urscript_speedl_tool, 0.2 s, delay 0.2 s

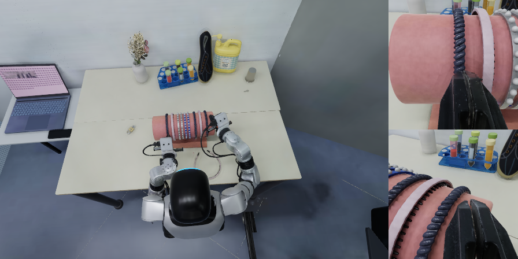R 64 851 498, -50 23 84, 86 -1 51, 0. L -133 878 412, -10 24 96, 99 -1 11, 0. Camera 1057, -1 89 45, 100 2 0

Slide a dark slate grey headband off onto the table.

speedl(in_tool([-0.001, -0.002, 0.001, 0.01, -0.01, 0.01]), a=5) # right
rq_move(255) # right
speedl(in_tool([0.003, 0.005, -0.002, -0.03, 0.01, -0.04]), a=5) # left
rq_move(255) # left
